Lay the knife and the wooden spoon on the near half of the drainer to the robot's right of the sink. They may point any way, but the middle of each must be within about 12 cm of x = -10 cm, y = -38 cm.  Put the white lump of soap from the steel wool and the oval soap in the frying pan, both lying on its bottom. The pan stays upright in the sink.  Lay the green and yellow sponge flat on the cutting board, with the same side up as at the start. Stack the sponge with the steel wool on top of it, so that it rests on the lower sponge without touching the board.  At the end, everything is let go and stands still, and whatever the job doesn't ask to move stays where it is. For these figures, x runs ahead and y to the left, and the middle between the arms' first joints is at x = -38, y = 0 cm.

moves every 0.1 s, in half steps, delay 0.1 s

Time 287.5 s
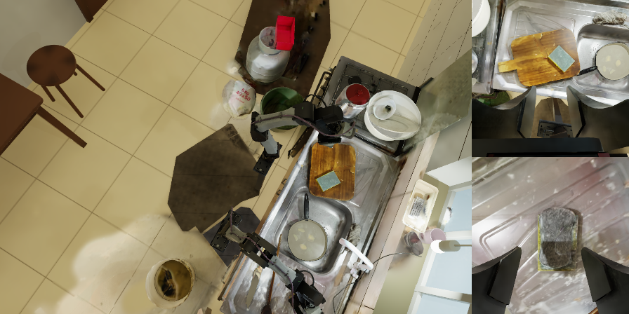C572 R582894198534572439414498450086 L609809371571565472464499407044

R495494495
hold
hold
R501502504
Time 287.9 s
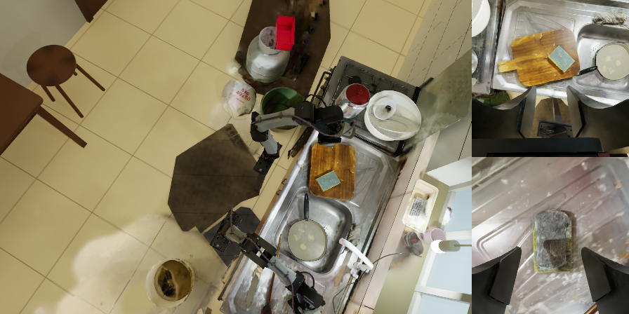C572 R581893197532572438412498453086 L609809371571565472464499407044

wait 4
R503516497500496500500
R502532490
R504546491498494500500
R504550489498494498500
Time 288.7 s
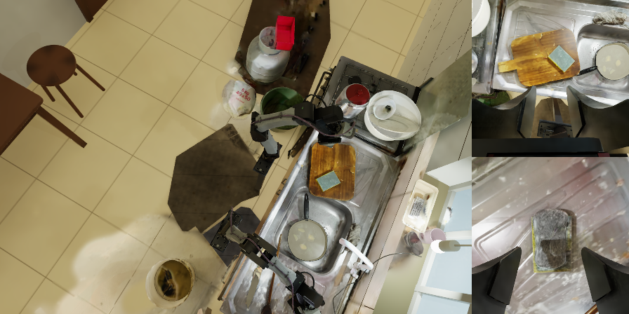C572 R581895197531573438412497453086 L609809371571565472464499407044

R504544491497494497500
R504536493497494497500
R503532497497494497500
R503530497497494497500
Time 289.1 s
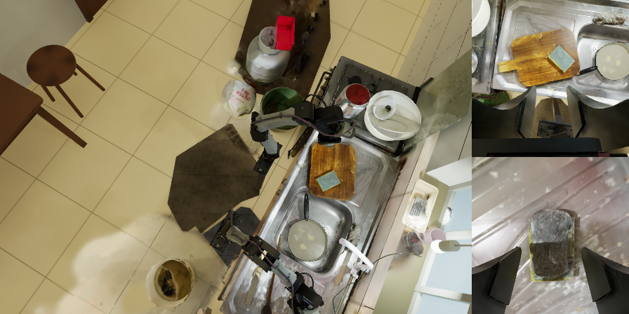C572 R582901196531572438412497453086 L609809371571565472464499407044

R500530498498494498500
R500526498498494498500
R498526500
R498528500
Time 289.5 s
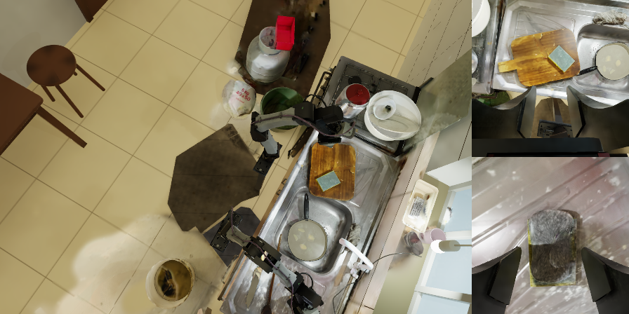C572 R582903196531572438412497452086 L609809371571565472464499407044

R498528500
R498526500
R498520502
R498516502
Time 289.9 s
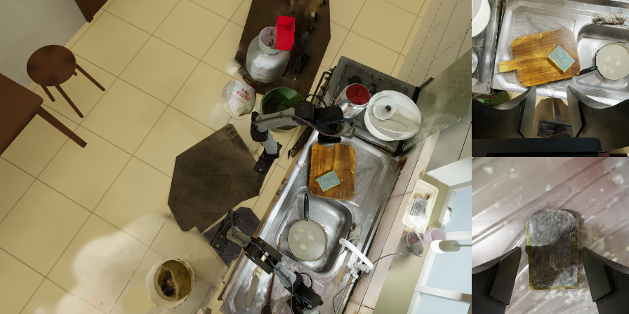C572 R582905195531572438412497452086 L609809371571565472464499407044

R498514502
R498514502
R498514502
R498512502
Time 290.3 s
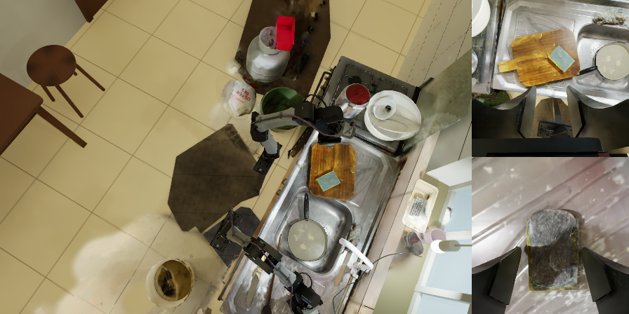C572 R582906196532571438412497452086 L609809371571565472464499407044

R500508500
R502502500500498498460
R502500500500500498460
R502500500500500500460
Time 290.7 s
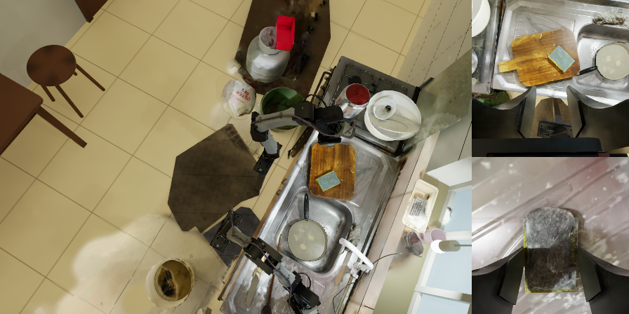C572 R582907196533571438413498450068 L609809371571565472464499407044

R500500500500500500460
R500500500500500500460
R500500500500500500460
hold
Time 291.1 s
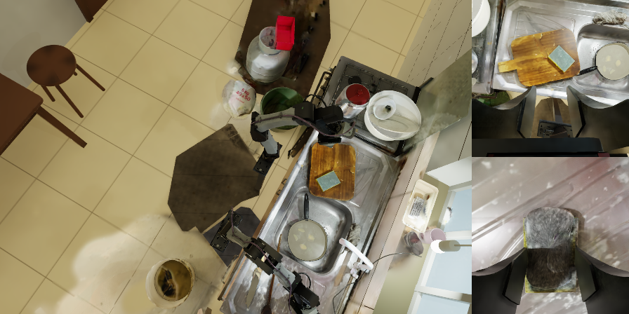C572 R582907196534571438413498450064 L609809371571565472464499407044

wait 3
R500490500
R500480500
R500456502
R500432502
R502420529500494500490
R507408553500486500490
R515412573497480497490
R515432593498476498490
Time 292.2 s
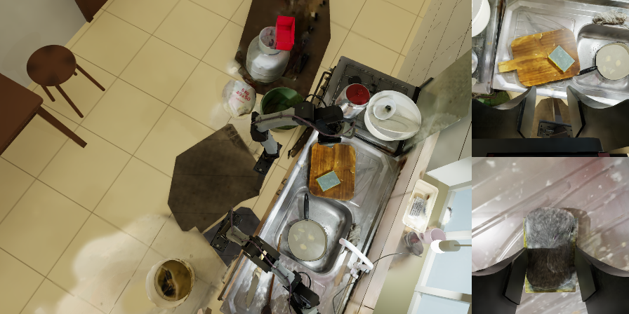C572 R581902198534572439414497449064 L609809371571565472464499407044

R514458605502472500490
R512466605502472500490
R512462599500474498490
R514454595497474495490
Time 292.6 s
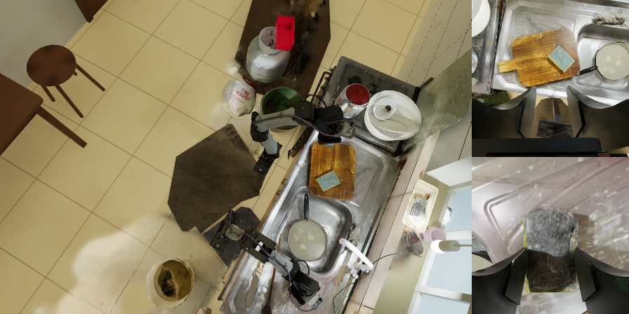C572 R582900213540574446422497438064 L609809371571565472464499407044

R519450594497474493490
R521450592497474493490
R521452591496474491490
R519454592497474493490
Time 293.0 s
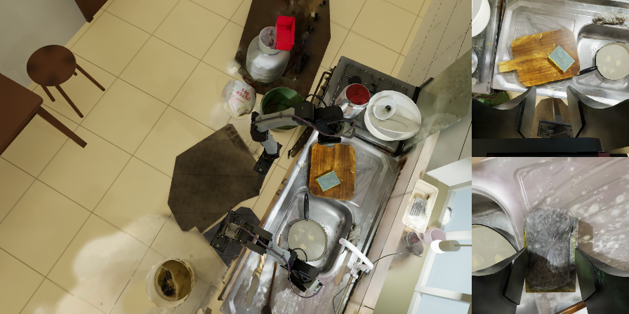C572 R583899228546575452430497429064 L609809371571565472464499407044

R519456594497474493490
R521454592498474491490
R517456594498474491490
R515458593499474494490
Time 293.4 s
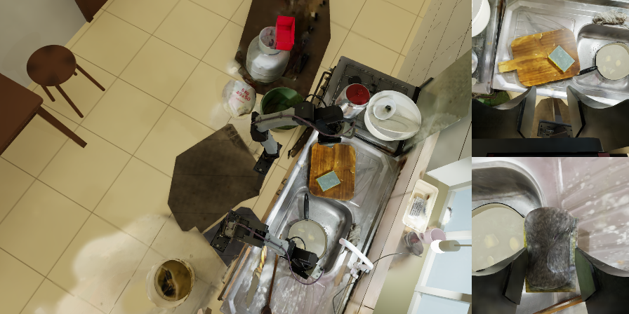C572 R585897242552575458440497420064 L609809371571565472464499407044

R517460592499476494490
R519460594499476494490
R514464595499476496490
R512466595501476496490
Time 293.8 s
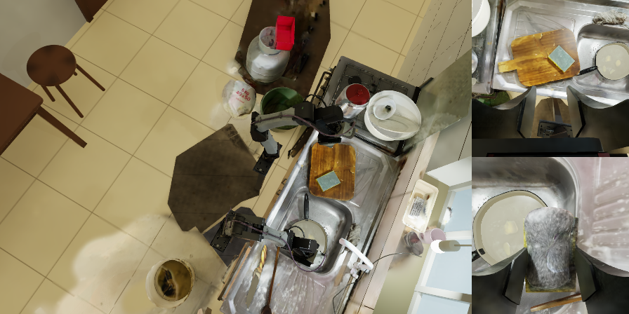C572 R588895257558574466452498412064 L609809371571565472464499407044

R513466593501476496490
R511468592502476498490
R513468593502476498490
R519464594502476498490
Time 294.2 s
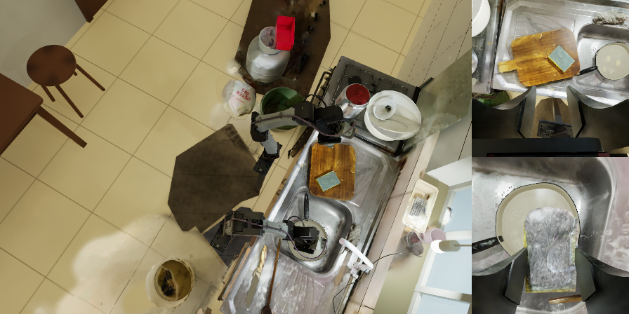C572 R591895271563574474464498407064 L609809371571565472464499407044

R525460593503476497490
R533456593503478495490
R539458592503478495490
R537468592502478498490
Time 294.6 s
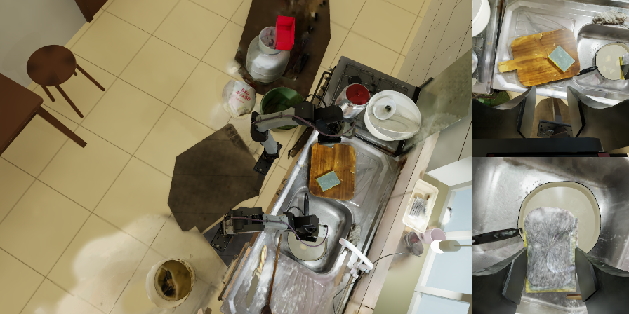C572 R594892284566573483477498403064 L609809371571565472464499407044

R536478592504476501490
R534480589503476503490
R536478590502476502490
R538476590502474502490
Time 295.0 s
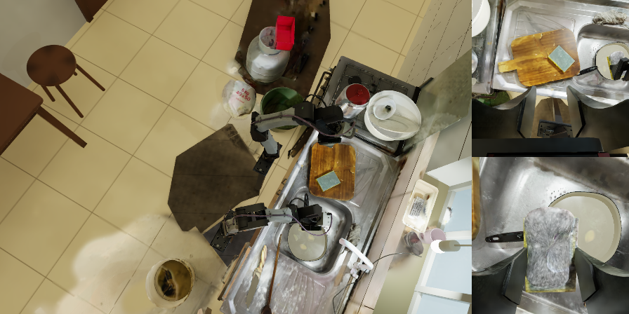C572 R600891298568573492489499401064 L609809371571565472464499407044

R539476592502474502490
R538478590502474502490
R538478590502474502490
R538478590500472502490
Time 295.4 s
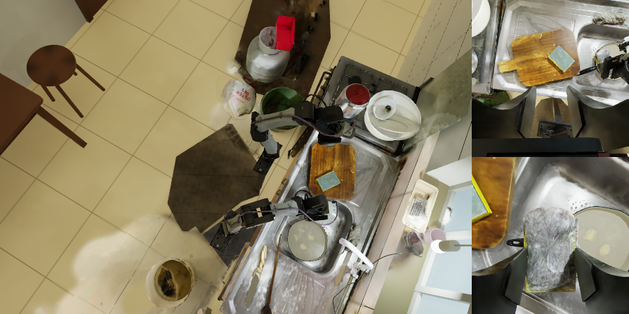C572 R608890311569573501501500400064 L609809371571565472464499407044

R538478590499472504490
R540478590499472504490
R538478590501472504490
R534480589501472504490
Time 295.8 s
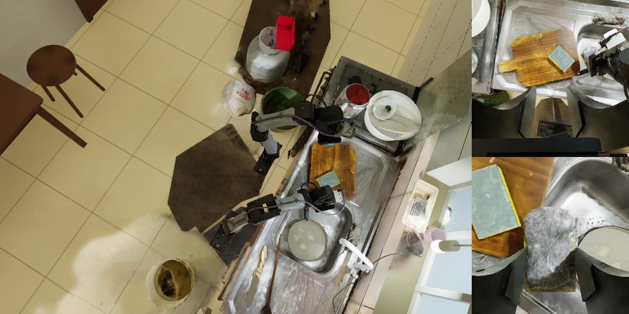C572 R616889323568572510513501401064 L609809371571565472464499407044

R532482589499472504490
R532482589499470506490
R530482590499470506490
R528482590499470506490
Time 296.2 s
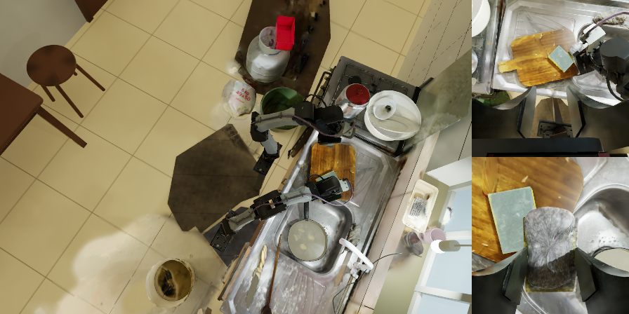C572 R624887335567572518525501403064 L609809371571565472464499407044

R522488587499472506490
R516496579499474506490
R507500565498478508490
R495512544498482508490
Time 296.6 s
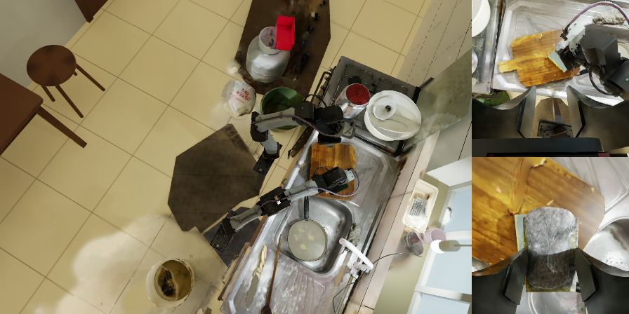C572 R632887347565571526537501407064 L609809371571565472464499407044

R489518530498488508490
R487520524499490506490
R489518522499492504490
R491512523500494502490
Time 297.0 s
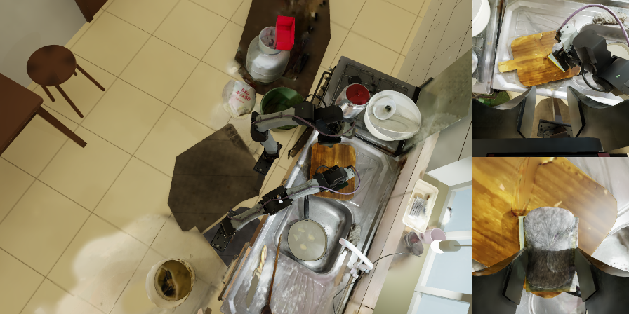C572 R632891349562574528540501409064 L609809371571565472464499407044

R493508523502494500490
R493510523502494500490
R493514523502494500490
R493520523
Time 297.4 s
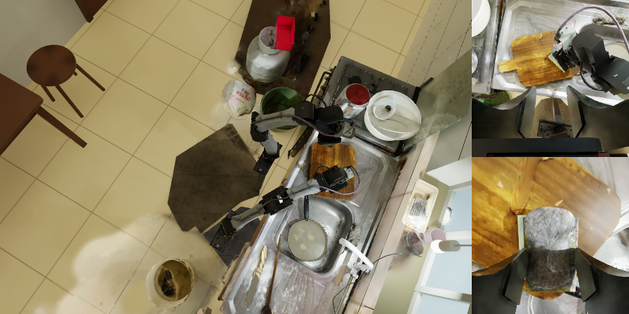C572 R632893349561574529541502409064 L609809371571565472464499407044

R491516521
R491510521
R491504521
R493500523
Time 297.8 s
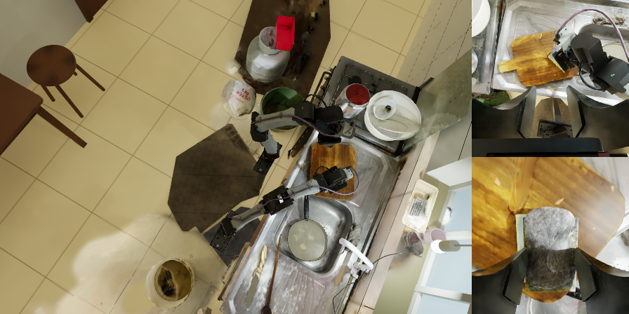C572 R632895350561574529541502409064 L609809371571565472464499407044

R491502521
R491502521
R492502519
R495500513
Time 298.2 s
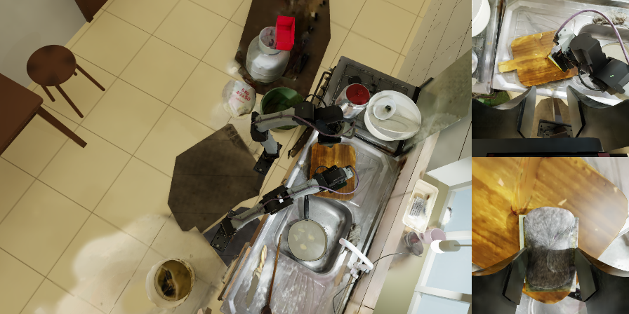C572 R631895351560574530542502409064 L609809371571565472464499407044

R499500506
hold
hold
hold
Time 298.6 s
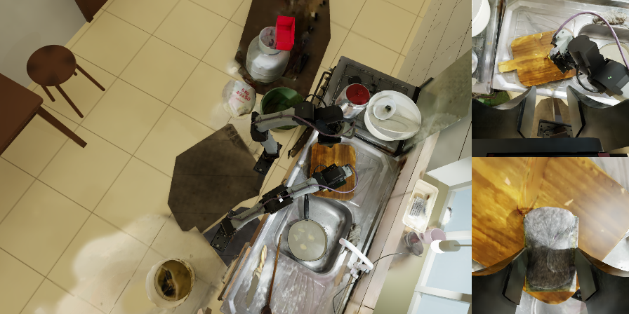C572 R631895353560574531543502410064 L609809371571565472464499407044

R503498497
R503496497
R502498498
R502498498
R502498498
R503498497
R502496498500500498524
R502498500500500500524
R500498500500500500521
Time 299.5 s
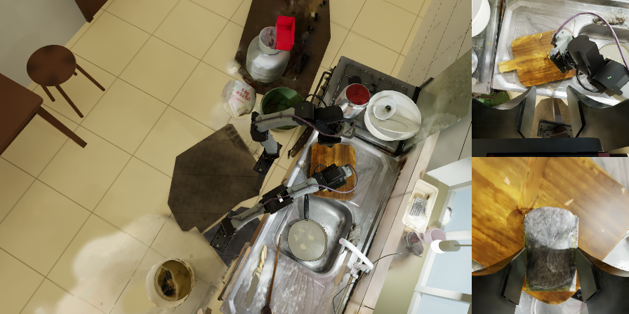C572 R631896353560574531543502410076 L609809371571565472464499407044

hold
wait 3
R500478500
R498458500
R479426491
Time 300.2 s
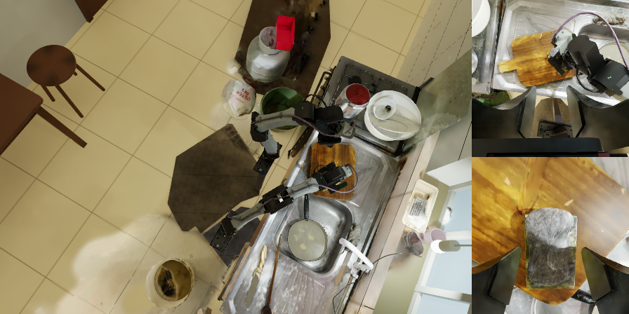C572 R631895353560574531543502410087 L609809371571565472464499407044

R459402481
R428384466
R407358456
R428380466
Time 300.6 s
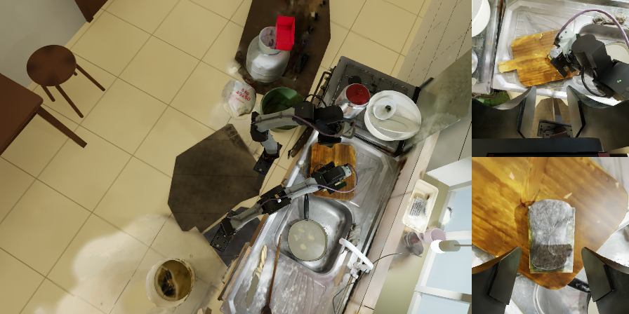C572 R626888350558575530543502410087 L609809371571565472464499407044

R429390468
R422412465
R414434461
R424428463
